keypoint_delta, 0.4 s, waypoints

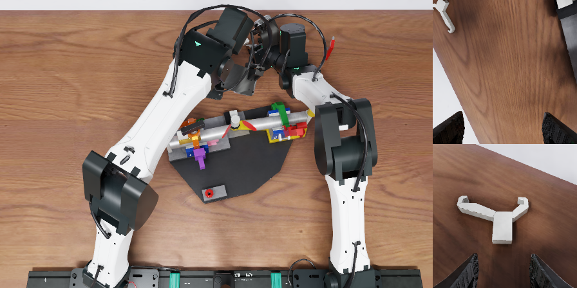R 111 875 593, -46 53 71, 85 1 53, 39. L -13 709 405, -5 90 43, -21 41 -89, 59. Camera 908, 0 95 32, 100 0 0

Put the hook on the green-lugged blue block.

R486511516496499500504498504 L501501500498501496499497504
